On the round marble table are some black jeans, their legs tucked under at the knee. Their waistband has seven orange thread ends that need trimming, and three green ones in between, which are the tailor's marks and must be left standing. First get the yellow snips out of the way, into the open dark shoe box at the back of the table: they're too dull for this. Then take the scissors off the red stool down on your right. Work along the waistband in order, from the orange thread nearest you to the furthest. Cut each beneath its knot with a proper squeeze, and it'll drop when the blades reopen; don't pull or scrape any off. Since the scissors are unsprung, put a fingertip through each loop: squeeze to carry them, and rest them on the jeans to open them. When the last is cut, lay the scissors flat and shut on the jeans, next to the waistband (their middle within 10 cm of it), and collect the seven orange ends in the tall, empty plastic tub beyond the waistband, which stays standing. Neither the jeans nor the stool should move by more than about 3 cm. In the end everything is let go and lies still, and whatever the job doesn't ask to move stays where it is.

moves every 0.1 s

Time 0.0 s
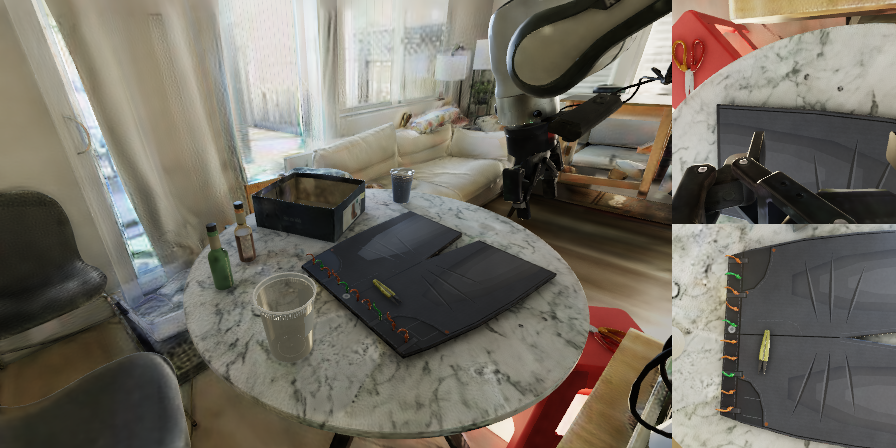C527 R592572389529595492421520443088e625464296

R487506505499501501494
R475513510499501501494
R462518516498502502500
R466516515498502502500
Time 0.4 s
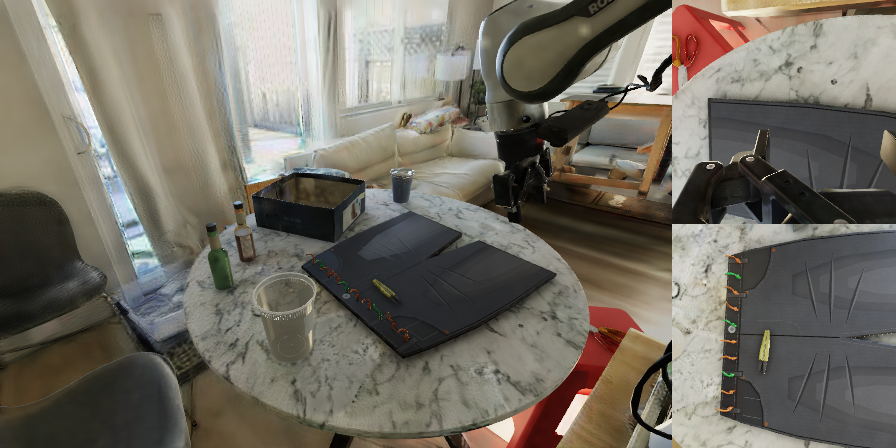C527 R587575390528596492421518442082e623463299

R463517517498502502495
R461518519498503502495
R455519521498503503500
R464514517498503502500
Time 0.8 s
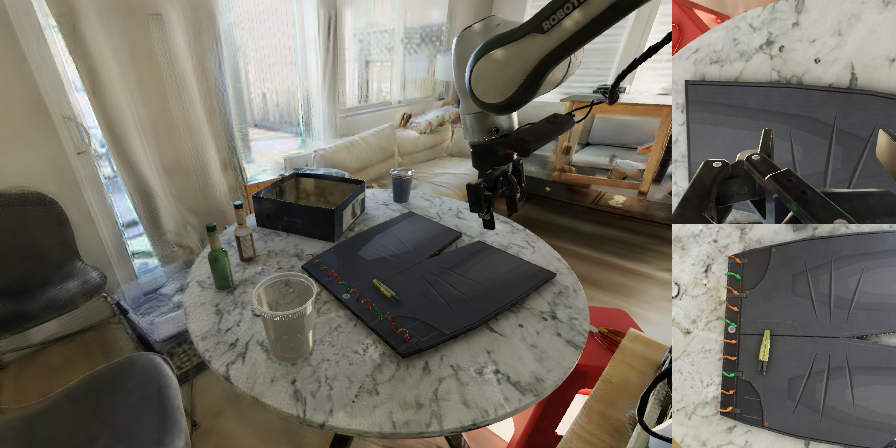C527 R577580394527596489420516443077e616463309

R463516518498503502494
R460517519498503502494
R455518520498503503495
R463515517498503502500
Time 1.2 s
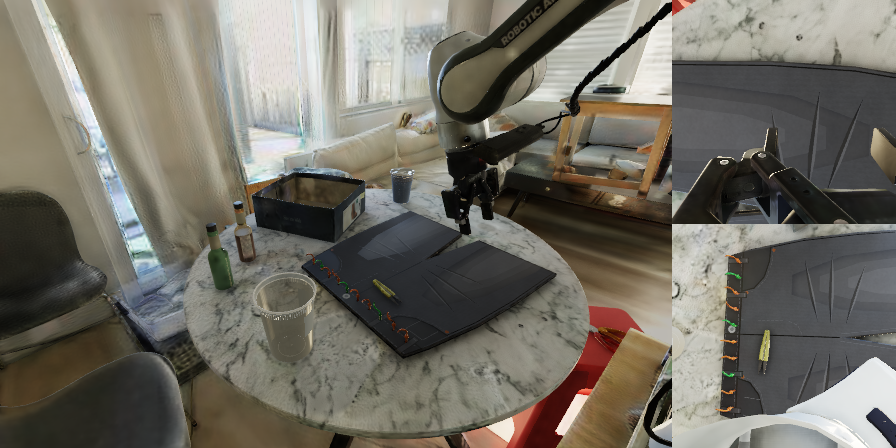C527 R567585398525596487419514443071e610464318

R462516518498503502494
R460517519498503502494
R455519520498504503495
R463515517498503502500
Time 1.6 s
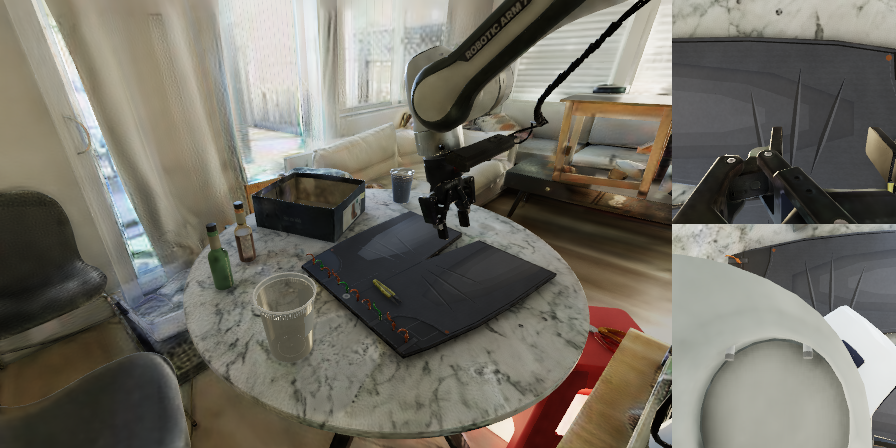C527 R558590402523596485418511444065e603467327

R462516518498503502495
R460517519498503502494
R455519520498504503495
R463515516498503502500
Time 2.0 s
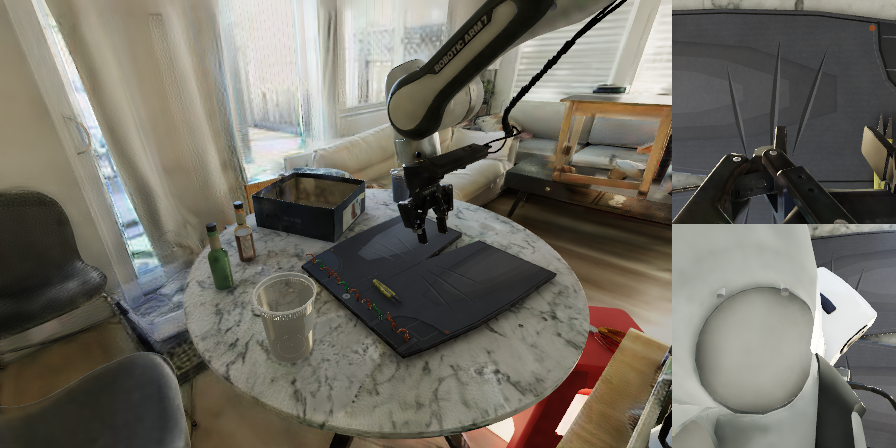C527 R548595406522596482417509445059e597471335

R462516517498503502494
R460517518498503502494
R456518520497504503500
R464514516498503502500
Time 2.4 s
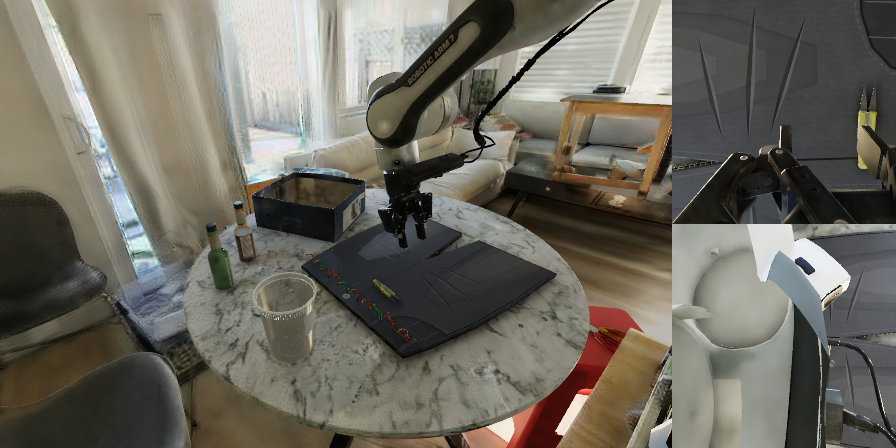C527 R538600410519596481416506446053e591476342

R463515516497503502495
R461515516497503502495
R458515517496504502500
R465512514497503501500
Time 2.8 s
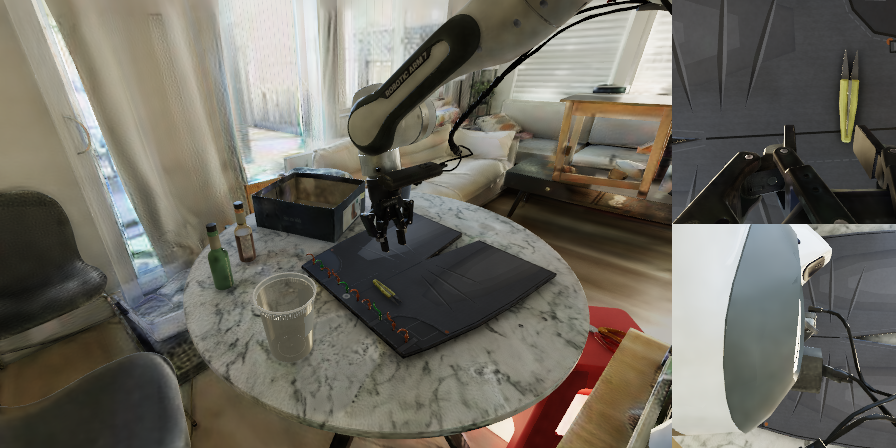C527 R528605415517596479415503447048e585482348

R469512513497503500494
R472510511497503500494
R474507509497503500500
R477505508497503500500
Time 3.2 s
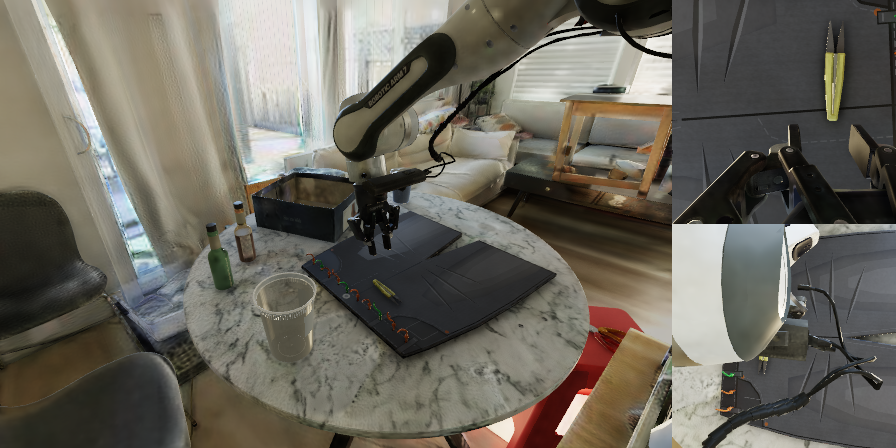C527 R521609418516596477415502448042e581488353

R480504507497503500500
R483503506498502500500
R485502505498502501500
R486501504
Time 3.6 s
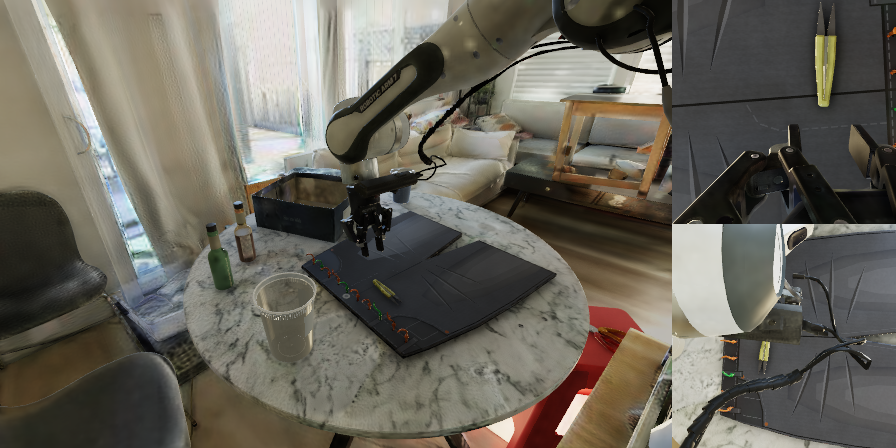C527 R518611420515596476414501449042e579492355

R487500503498502500500
R487500503498502500500
R489499501498502500500
R492498500
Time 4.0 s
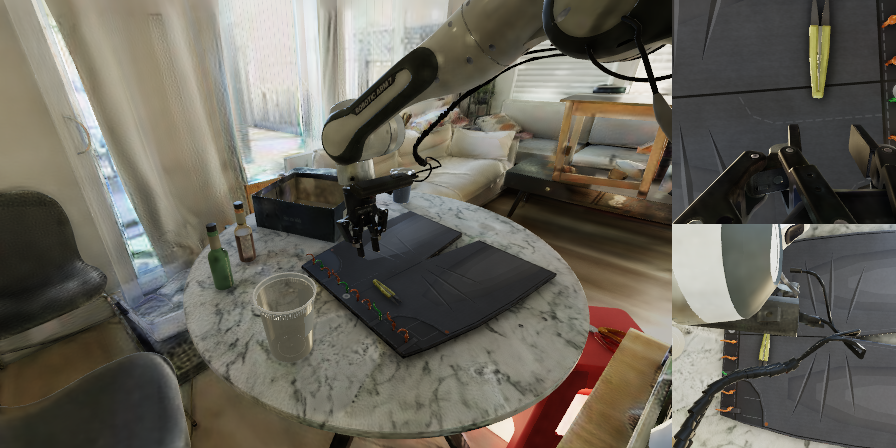C527 R515612421515596476414500449042e577494356

R494497500
R495497499
R496496499
R496496499
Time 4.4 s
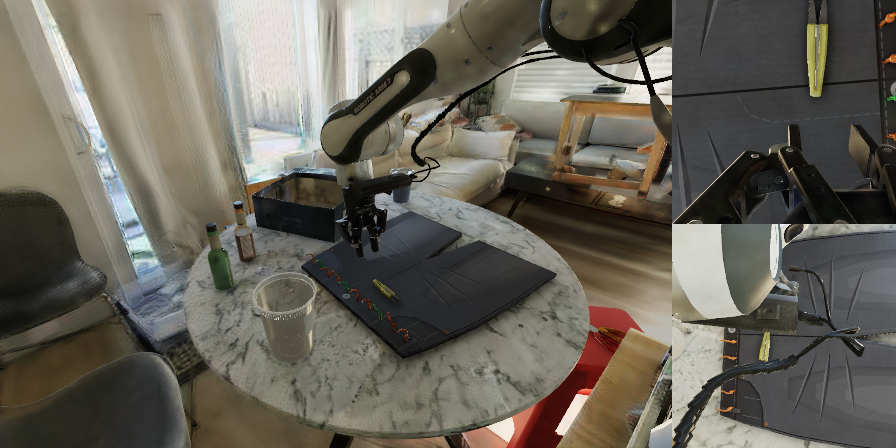C527 R515612421515596475414500449042e577494357

R497497499
R498498500
hold
hold
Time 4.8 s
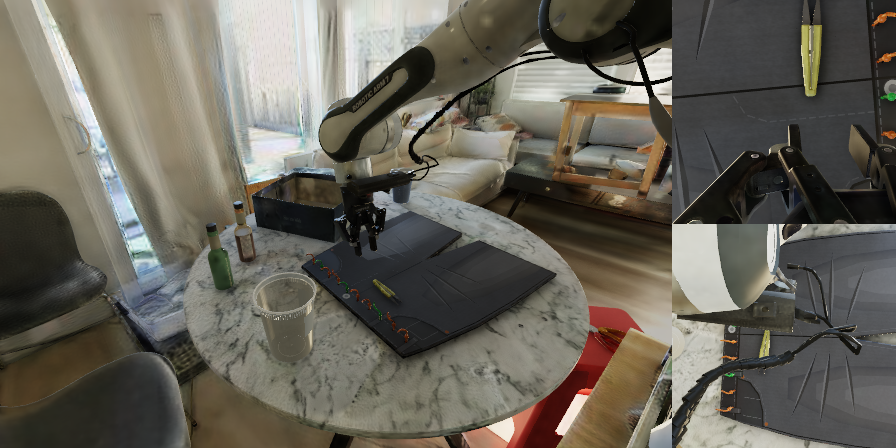C527 R514611420514596474413500450042e577495357

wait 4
R507509490
R513517481
R517523475
R515520478
